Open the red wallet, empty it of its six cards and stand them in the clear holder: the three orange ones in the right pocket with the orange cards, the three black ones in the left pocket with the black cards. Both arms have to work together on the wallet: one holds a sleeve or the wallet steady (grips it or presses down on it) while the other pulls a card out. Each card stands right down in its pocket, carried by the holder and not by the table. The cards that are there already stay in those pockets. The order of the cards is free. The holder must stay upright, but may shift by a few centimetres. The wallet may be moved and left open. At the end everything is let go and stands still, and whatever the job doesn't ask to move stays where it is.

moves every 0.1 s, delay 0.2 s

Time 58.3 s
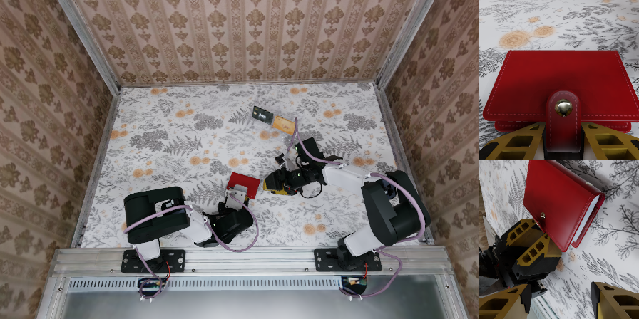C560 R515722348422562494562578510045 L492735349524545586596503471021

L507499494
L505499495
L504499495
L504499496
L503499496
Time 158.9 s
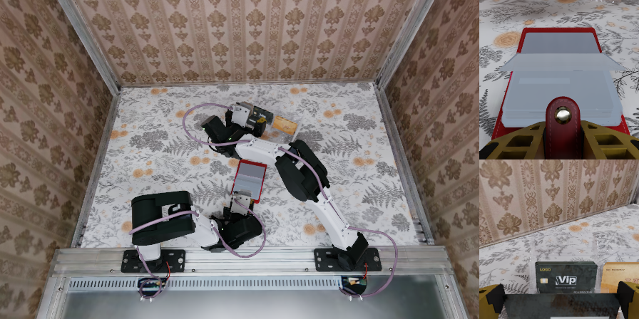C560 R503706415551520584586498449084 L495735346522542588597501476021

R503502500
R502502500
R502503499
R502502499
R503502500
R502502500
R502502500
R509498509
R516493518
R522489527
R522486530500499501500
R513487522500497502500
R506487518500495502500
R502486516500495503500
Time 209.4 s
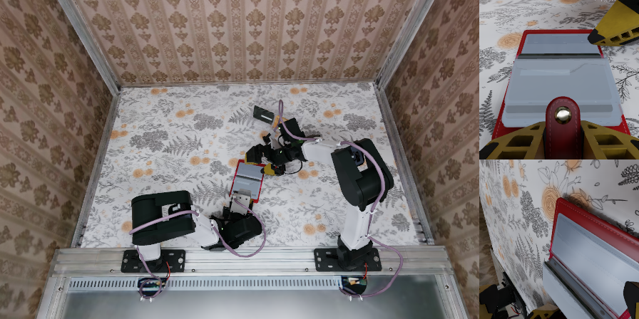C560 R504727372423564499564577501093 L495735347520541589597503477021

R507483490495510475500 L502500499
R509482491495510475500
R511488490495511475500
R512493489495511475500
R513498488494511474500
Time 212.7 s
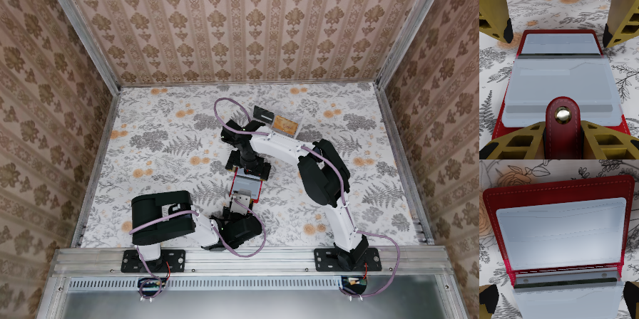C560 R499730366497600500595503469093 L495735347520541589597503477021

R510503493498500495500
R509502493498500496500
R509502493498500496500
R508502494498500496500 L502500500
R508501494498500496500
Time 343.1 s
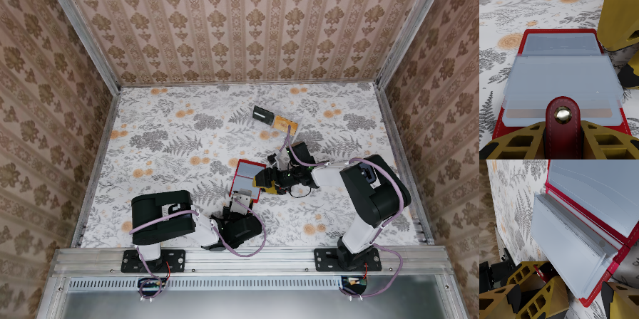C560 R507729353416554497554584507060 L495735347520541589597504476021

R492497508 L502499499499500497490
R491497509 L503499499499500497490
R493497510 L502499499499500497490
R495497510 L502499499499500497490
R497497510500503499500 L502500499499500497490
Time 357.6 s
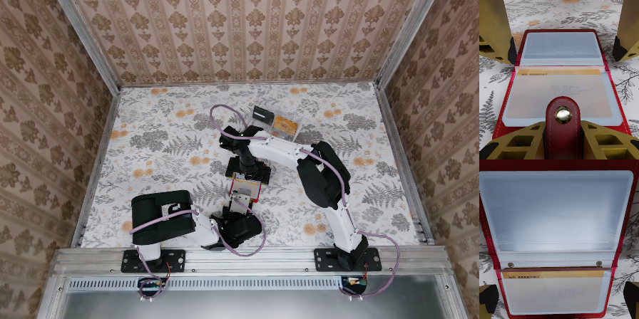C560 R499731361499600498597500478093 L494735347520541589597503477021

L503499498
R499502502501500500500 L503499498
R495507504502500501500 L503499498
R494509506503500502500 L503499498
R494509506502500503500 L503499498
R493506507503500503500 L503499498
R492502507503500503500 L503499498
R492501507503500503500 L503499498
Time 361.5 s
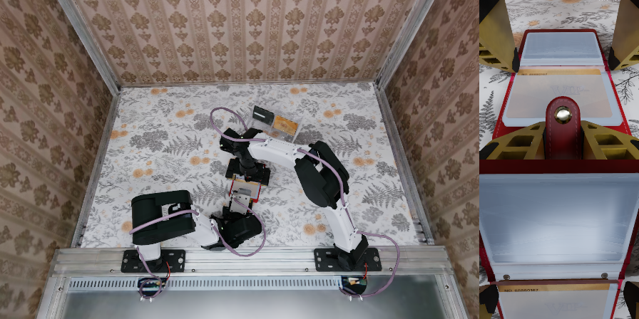C560 R499735362499600499597501477093 L494735347520541589597503477021

R496501503 L503499498
R496501503 L503499498
R496501503 L503499498
R496501502 L503499498
R497501501 L503499498
R498500500 L503499498
L503499498
L503499498
L503499498
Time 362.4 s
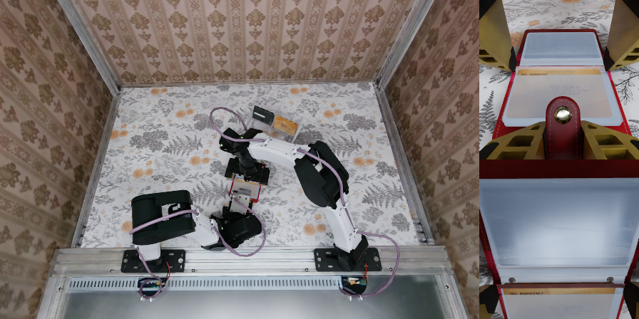C560 R498735363498600500597502477093 L494735347520541589597503477021

R499501500 L503499498
R499502500 L503499498
R499503500 L503499498
R499504499 L503499498
R499504499 L503499498
R499503500 L503499498
R499502500 L503499498
L503499498
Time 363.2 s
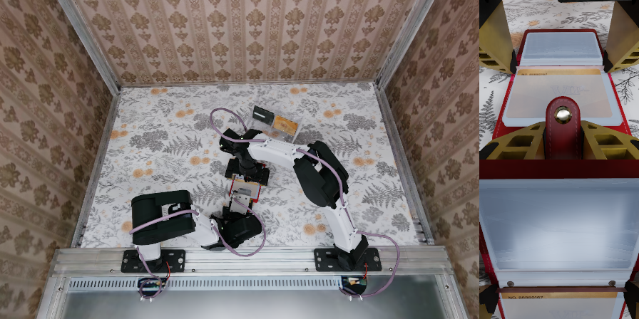C560 R498736363498600500597502477093 L494735347520541589597503477021

L503499498
L503499498
L503499498
L503499498
L503499498
L503499498
L503499498
L503499498
L503499498
L503499498
L503499498
R499500500500500500495 L503499498
R499500500500500500495 L503499498
R500500500500500500490 L503499498
R500500500500501500490 L503499498
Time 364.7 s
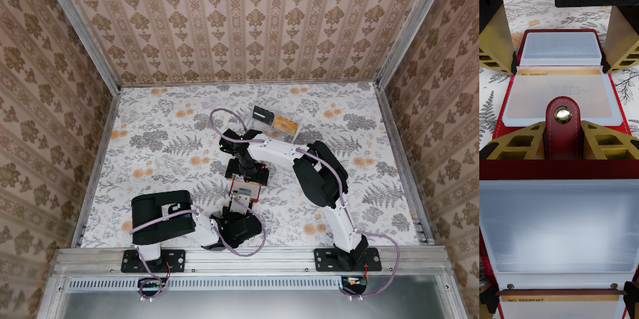C560 R498736363497600500597502477090 L494735347520541589597503477021

R500500500500501500490 L503499498
R501500499500500499490 L503499498
R501500499500500499492 L503499498
L503499498
L503499498
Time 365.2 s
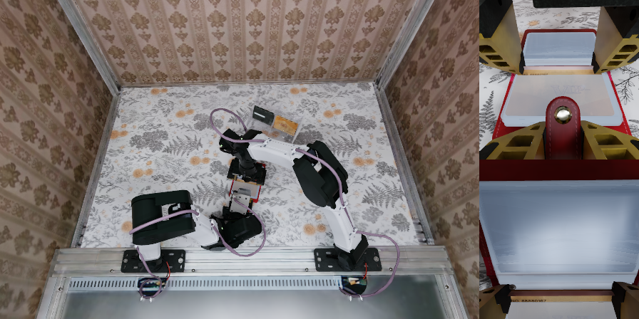C560 R497736363497600500597503477072 L494735347520541589597503477021

L503499498
L503499498
L503499498
L503499498
L503499498
L503499498
L503499498
L503499498
L503499498
L503499498
L503499498
L503499498
L503499498
L503499498
L503499498
R501500500500500500524 L503499498
R501500500500500500524 L503499498
R500500500500500500512 L503499498
L503499498
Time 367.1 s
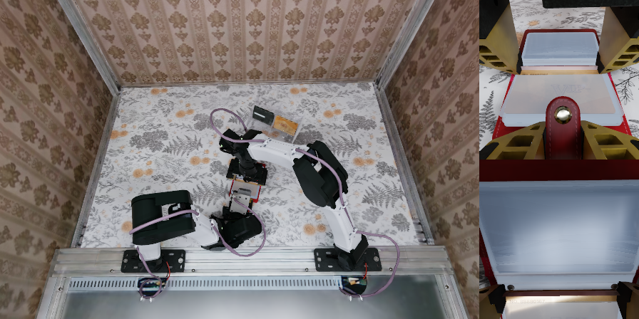C560 R498736363498600500597502477087 L494735347520541589597503477021

L503499498
L503499498
L503499498
L503499498
L503499498
L503499498
L503499498
L503499498
L503499498
L503499498
L503499498
L503499498
L503499498
L503499498
L503499498
L503499498
L503499498
L503499498
R500501500 L503499498
L503499498
L503499498
R499501500500500500495 L503499498
R499501500500500500495 L503499498
R500501500500500500490 L503499498
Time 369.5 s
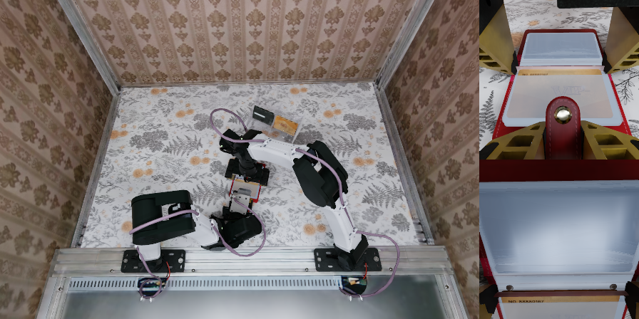C560 R498736363498600500597502477092 L494735347520541589597503477021

R500501501500500500490 L503499498
R500501500500500500490 L503499498
R500501500500500500490 L503499498
R500501499500500500493 L503499498
L503499498
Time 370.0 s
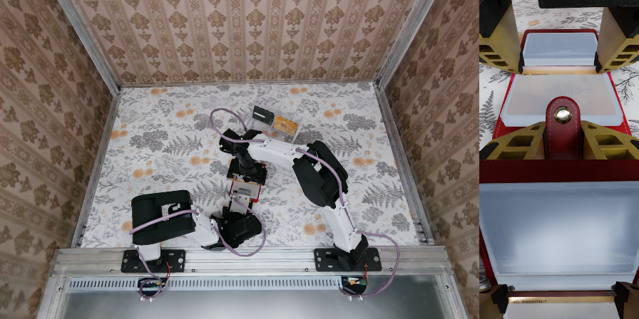C560 R498736363498600500597502477076 L494735347520541589597503477021

L503499498
L503499498
L503499498
L503499498
L503499498
L503499498
L503499498
L503499498
L503499498
L503499498
L503499498
L503499498
L503499498
L503499498
L503499498
L503499498
L503499498
R501500500499500500523 L503499498
R501500500499500500523 L503499498
R501500499499500500512 L503499498
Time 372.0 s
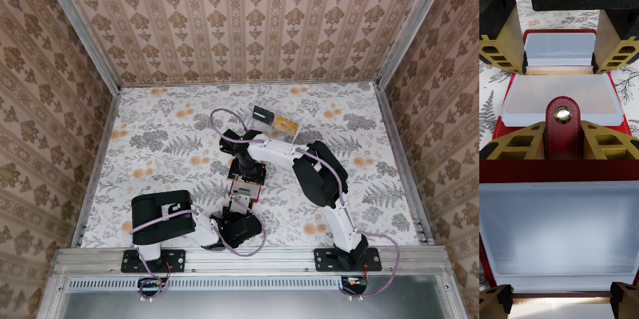C560 R498737363497600500597503476076 L494735347520541589597503477021

R503501497 L503499498
R504501497 L503499498
R504501498 L503499498
R504501498 L503499498
R504501497 L503499498
R503501497 L503499498
R503502497 L503499498
R503502497 L503499498
R504502497 L503499498
R504502497 L503499498
R504502497 L503499498
R504502497 L503499498
R504502497 L503499498
R504502497 L503499498
R503502497 L503499498
R503502497 L503499498
R503502497 L503499498
R503502497 L503499498
R504502497 L503499498
R503502497 L503499498
R503502497 L503499498
R503502497 L503499498
R503499497 L503499498
R504497497 L503499498
R504495496 L503499498
R504493496 L503499498
R504493496 L503499498
R504493496 L503499498
R504493496 L503499498
R504493496 L503499498
R504493496 L503499498
R503493496 L503499498
R503494496 L503499498
R502494496 L503499498
R498494501 L503499498
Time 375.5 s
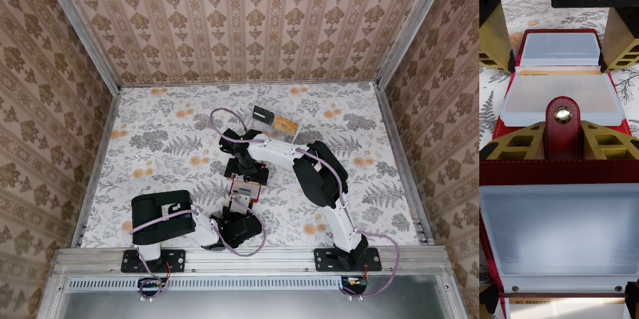C560 R498736363497600500597502476093 L494735347520542589597502477021

R497494502 L503499498
R496494503 L503499498
R496494503 L503499498
R496494503 L503499498
R496494503 L503499498
R496495503 L503499498
R496495503 L503499498
R496495503 L503499498
R496494503 L503499498
R496494503 L503499498
R496494503 L503499498
R496493503 L503499498
R496493503 L503499498
R496493503 L503499498
R496493503 L503499498
R496493503 L503499498
R496494504502499502500 L503499498
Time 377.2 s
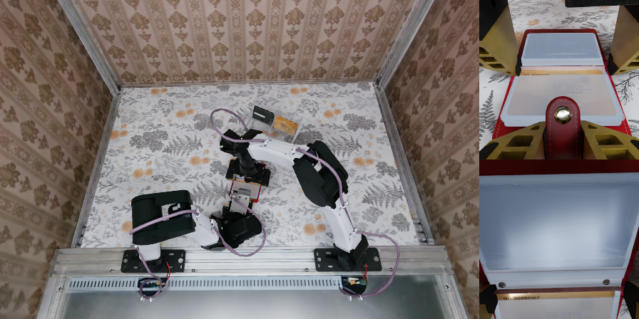C560 R499736362499600498597500476093 L494735347520542589597502477021

R495494505503500502500 L503499498
R495495505503499503500 L503499498
R494495506503500503500 L503499498
R494495507503500503500 L503499498
R493495506503500503500 L503499498
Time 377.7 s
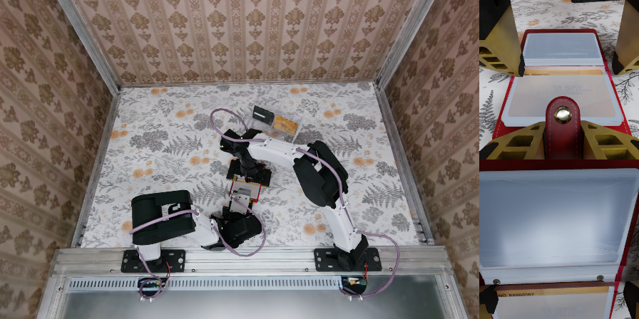C560 R500736361501600497597499476093 L494735347520542589597502477021

R493495506503500504500 L503499498
R493496507504500504500 L503499498
R492496507504500504500 L503499498
R492496507504500504500 L503499498
R492496507504500504500 L503499498
R493496508504500504500 L503499498
R493496507504500504500 L503499498
R493496507504500504500 L503499498
R493496507504500504500 L503499498
R493497507504500504500 L503499498
R493497507504500504500 L503499498
R493497506504500504500 L503499498
R493498507504501504500 L503499498
R493498506503501504500 L503499498
R494499507503501504500 L503499498
R493499506503500503500 L503499498
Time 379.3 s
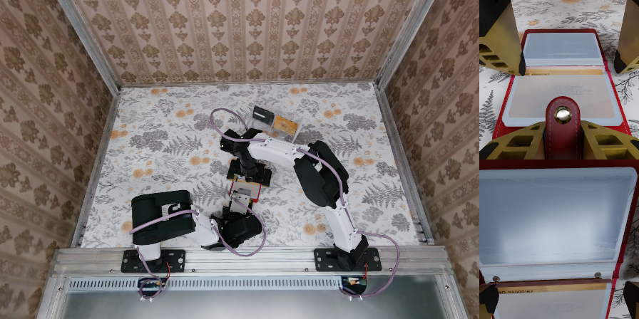C560 R500735361501600497597498476093 L494735347520542589597502477021

R493499506504500503500 L503499498
R493499506503500503500 L503499498
R493499507503501504500 L503499498
R494499507503501504500 L503499498
R493499506503500503500 L503499498
R493499506504500503500 L503499498
R493499506504500503500 L503499498
R493499506503501504500 L503499498
R494499507503501504500 L503499498
R494499507503501503500 L503499498
R493499506504500503500 L503499498
R493499506503500503500 L503499498
R493499506503500504500 L503499498
R494499507503501504500 L503499498
R493499506503500503500 L503499498
R493499506504500503500 L503499498
R493499506504500503500 L503499498
R493499506503501504500 L503499498
R494499507503501503500 L503499498
R494499507503501503500 L503499498
R493499506503500503500 L503499498
R493499506503500504500 L503499498
R493499506503500504500 L503499498
R493499506503501503500 L503499498
R493499506504500503500 L503499498
R493499506503500503500 L503499498
R494499507503501503500 L503499498
R494499507503501503500 L503499498
R493499506503501504500 L503499498
R493499506503500503500 L503499498
R493499506503500503500 L503499498
R493500506503500503500 L503499498
R494499506503501504500 L503499498
R494500507503501503500 L503499498
R493500506503501503500 L503499498
R493500506503500503500 L503499498
R493500506503500503500 L503499498
R494500506503501503500 L503499498
R493500506503501503500 L503499498
R493500506503501503500 L503499498
R494500506503500504500 L503499498
R494500507503500503500 L503499498
R494500506503501503500 L503499498
R493500506503500503500 L503499498
R493500506503500503500 L503499498
R493500506503501503500 L503499498
R493500506503501504500 L503499498
R494500506503501503500 L503499498
R493500506503500503500 L503499498
R493500506503500503500 L503499498
R494500507503501503500 L503499498
R494500507503501504500 L503499498
R493500506503501504500 L503499498
R493500506503500503500 L503499498
R493500506504500503500 L503499498
R493500506503500503500 L503499498
R493500506503501503500 L503499498
R494500507503501503500 L503499498
R494500506503501503500 L503499498
R493500506503501503500 L503499498
R493500506503500504500 L503499498
R494500507503500503500 L503499498
R494500506503501503500 L503499498
R493500506503500503500 L503499498
R493500506503500504500 L503499498
R493500506503501503500 L503499498
R493500506503501503500 L503499498
R492495507503500503500 L503499498
R491489509503500503500 L503499498
R490484510503501503500 L503499498
R490481509503501503500 L503499498
R495490505502501502500 L503499498
R499498501 L503499498
R501502500 L503499498
R501503500 L503499498
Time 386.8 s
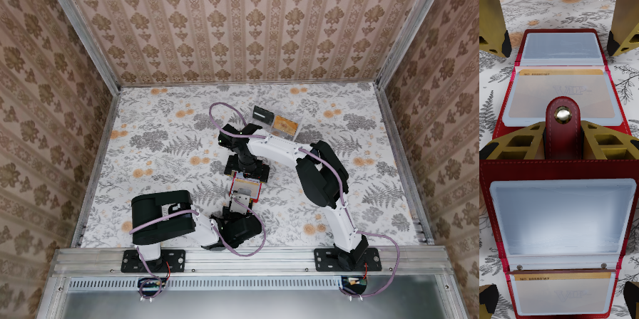C560 R498731363499600498597501476093 L494735347520542589597502477021

R501505500 L503499498
R499507501 L503499498
R497508503502500502500 L503499498
R495509504503500503500 L503499498
R494510505503500504500 L503499498
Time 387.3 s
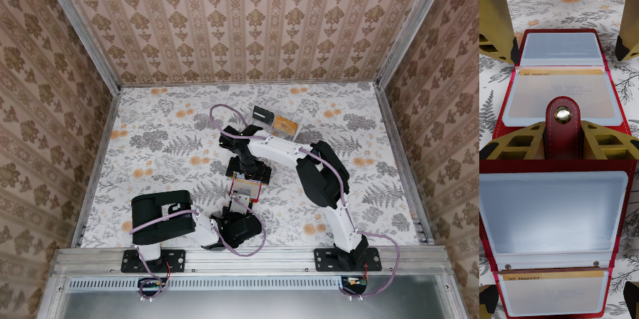C560 R499732361501600497597499476093 L494735347520542589597502477021

R494511505503500503500 L503499498
R494508506503501503500 L503499498
R493506507504500504500 L503499498
R494506506503501503500 L503499498
R494506505503500503500 L503499498
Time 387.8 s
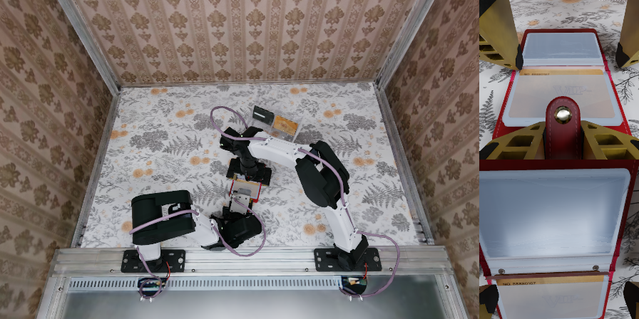C560 R500733361501600497597499476093 L494735347520542589597502477021

R494505505503500503500 L503499498
R494505506503501503500 L503499498
R495505506503501503500 L503499498
R495505505503501503500 L503499498
R494505505503500503500 L503499498
R494505505503500503500 L503499498
R495505506503501503500 L503499498
R495505506503501503500 L503499498
R495505505503501503500 L503499498
R494505505503500503500 L503499498
R495505505503500503500 L503499498
R495505505503501503500 L503499498
R495506505503501503500 L503499498
R494506505503500503500 L503499498
R494505506503500503500 L503499498
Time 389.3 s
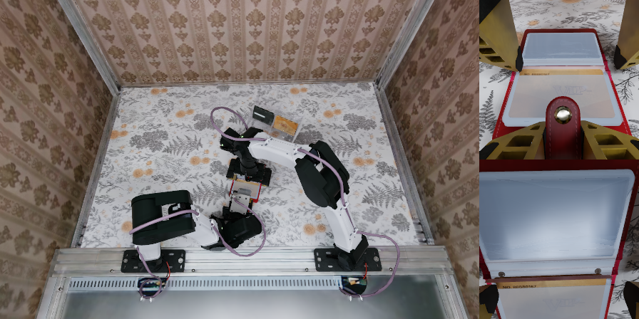C560 R500734361500600497597499476093 L494735347520542589597502477021

R494505506503501503500 L503499498
R495505506503501503500 L503499498
R494505506503501503500 L503499498
R494505505503500503500 L503499498
R494505505503500503500 L503499498
R495505505503501503500 L503499498
R495504506503501503500 L503499498
R495504505502501502500 L503499498
R495504505503500502500 L503499498
R494504505503500503500 L503499498
R495504505503501503500 L503499498
R495504506503501503500 L503499498
R494505506503501503500 L503499498
R493506507503501503500 L503499498
R492506508504501504500 L503499498
R491507509504501504500 L503499498
R490508509504500504500 L503499498
R491509508504500504500 L503499498
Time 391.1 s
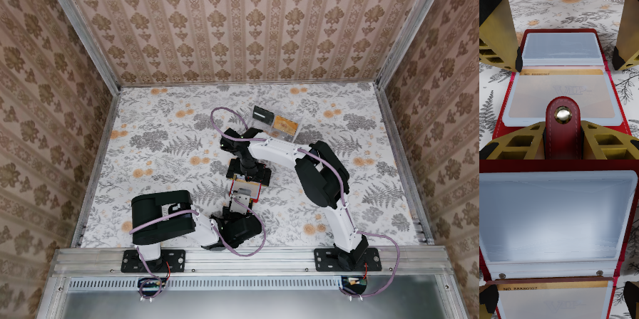C560 R499734362500600498597500476093 L494735347520542589597502477021

R492509508504501504500 L503499498
R493509507503501503500 L503499498
R494508506503501503500 L503499498
R494508506503501503500 L503499498
R494508506503501503500 L503499498
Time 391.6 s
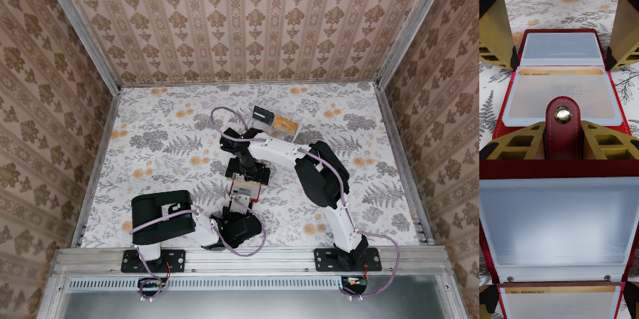C560 R498735363498600499597502476093 L494735347520542589597502477021

R495508505503501502500 L503499498
R495507505502501502500 L503499498
R495507505502501502500 L503499498
R495507505502501502500 L503499498
R495507505502500502500 L503499498
R495507505502501502500 L503499498
R496507505 L503499498
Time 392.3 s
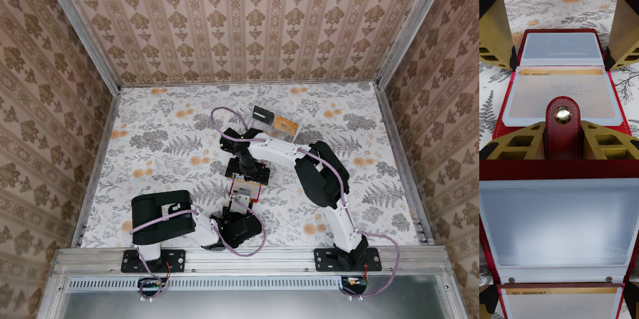C560 R498735363497600500597502476093 L494735347520542589597502477021

R496507504 L503499498
R496507504 L503499498
R496507503 L503499498
R497507504 L503499498
R497507504 L503499498
R497507504 L503499498
R496507503 L503499498
R496507503 L503499498
R497507502 L503499498
R499507502 L503499498
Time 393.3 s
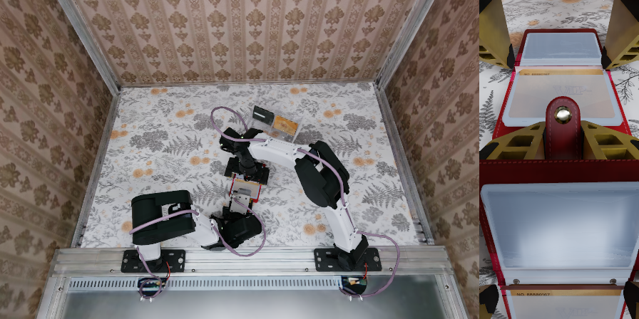C560 R497735363496600501597504476093 L494735347520542589597502477021

R499507502 L503499498
R499507501 L503499498
R499507501 L503499498
R499507501 L503499498
R499507501 L503499498
R499507501 L503499498
R499507501 L503499498
R499507501 L503499498
R499506501 L503499498
R500505501 L503499498
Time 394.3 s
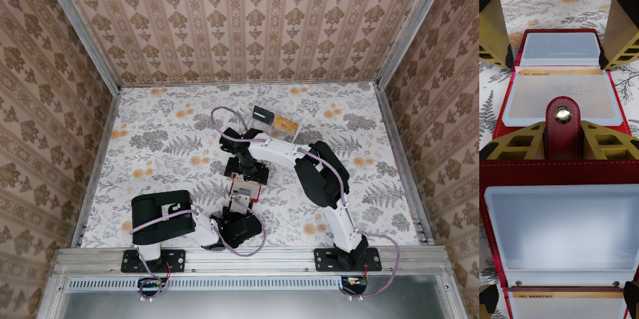C560 R497735364496600501597505476093 L494735347520542589597502477021

R500504501 L503499498
R501504500 L503499498
R501504500 L503499498
R500504500 L503499498
R500504500 L503499498
R500504500 L503499498
R501503500 L503499498
R501503500 L503499498
R501503499 L503499498
R502503499 L503499498
R502503498499500498500 L503499498
R503502498 L503499498
R503501497 L503499498
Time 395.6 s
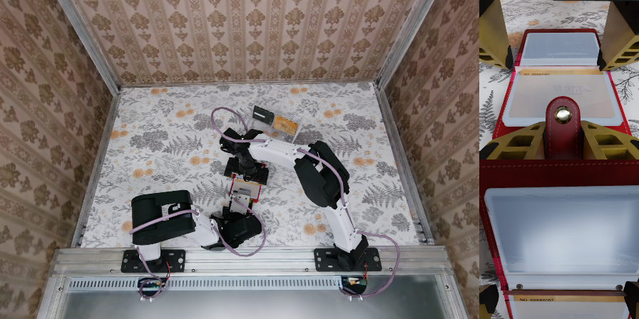C560 R497736364495600502597505476093 L494735347520542589597502477021

R504501497498500498500 L503499498
R505501496498500497500 L503499498
R505501496498500497500 L503499498
R505501495498500497500 L503499498
R505501496498500497500 L503499498
R505501496498500497500 L503499498
R505501496498500497500 L503499498
R505501496498500497500 L503499498
R505501496498500497500 L503499498
R505501496498500497500 L503499498
R503500497 L503499498
R502500499 L503499498
L503499498
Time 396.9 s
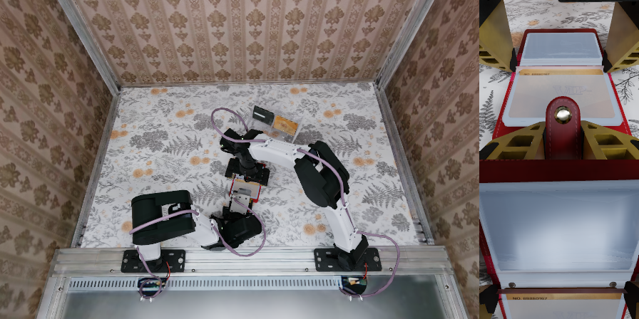C560 R498736363497600500597503476093 L494735347520542589597502477021

L503499498
L503499498
L503499498
L503499498
L503499498
R499500502 L503499498
R499500502 L503499498
L503499498
L503499498
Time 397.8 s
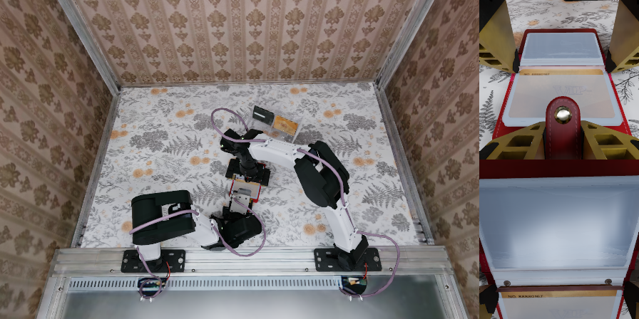C560 R498736362498600500597502476093 L494735347520542589597502477021

L503499498
R500501501 L503499498
R499502501 L503499498
R499503501 L503499498
R499503501 L503499498
R499503501 L503499498
R499503501 L503499498
R499503501 L503499498
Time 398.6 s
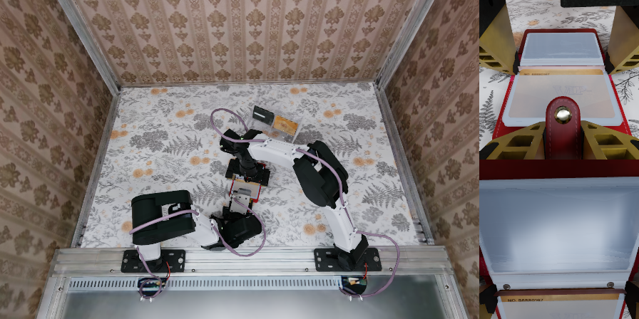C560 R498736363498600499597502476093 L494735347520542589597502477021

R499503501 L503499498
R499503501 L503499498
R499503501 L503499498
R499503501 L503499498
R499503501 L503499498
R499503501 L503499498
R499503500 L503499498
R500502499 L503499498
R500502499 L503499498
R500502498 L503499498
R500502498 L503499498
